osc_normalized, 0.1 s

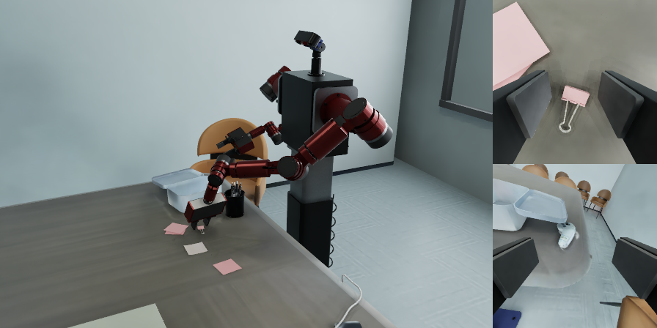R 284 -429 139, 92 0 -38, 11 -96 27, 78. L 547 105 25, 12 -48 -87, -97 -26 0, 45. Camera 939 1740 890, -32 -88 -34, -94 34 0

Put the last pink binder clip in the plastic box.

[0.000, 0.000, 0.000, 0.000, 0.000, 0.000, -0.99, 0.003, -0.007, -0.011, 0.000, 0.000, 0.000, -0.16]
